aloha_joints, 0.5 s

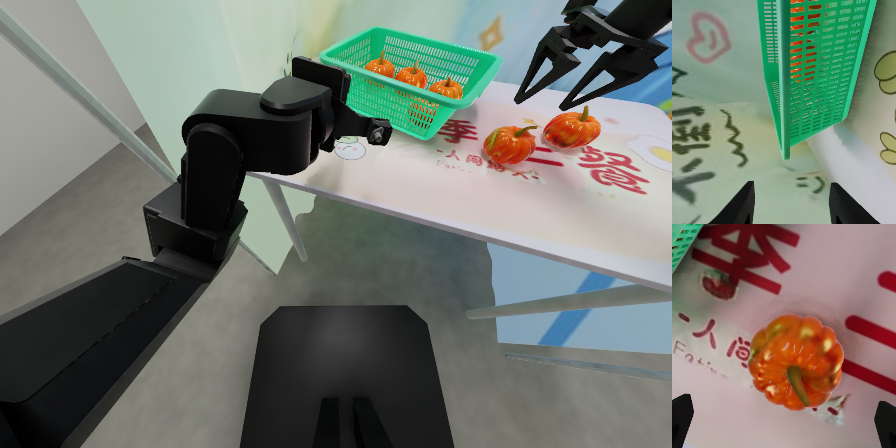R joints 60 122 -61 -94 -117 -26 77, 566 -340 112, 6 17 -98, 7 -98 -16, 99. L joints 43 -12 -31 127 -15 -66 -64, 557 23 126, 92 -35 -19, -15 15 -98, 39. Torso joints 200. Base. Camera 218 28 288, 50 0 -87, -1 -100 0
[0.749, -0.216, -0.541, 2.211, -0.267, -1.158, -1.111, 0.39, 1.050, 2.124, -1.062, -1.640, -2.047, -0.452, 1.338, 0.99, 0.200, 0.000, 0.000, 0.000]

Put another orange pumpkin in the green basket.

[0.749, -0.216, -0.541, 2.211, -0.267, -1.158, -1.111, 0.40, 1.051, 2.088, -1.052, -1.645, -2.040, -0.417, 1.337, 1.00, 0.200, 0.000, 0.000, 0.001]
